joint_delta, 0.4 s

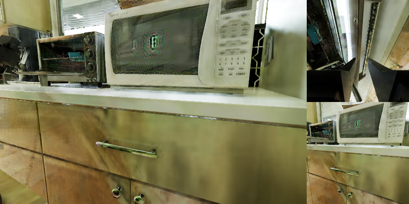R joints 46 58 10 15 16 109, 233 175 79, 76 40 -52, -53 -9 -85, 23. Camera -45 -595 57, 86 49 -16, 49 -87 0

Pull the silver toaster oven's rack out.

R526452512446524511501
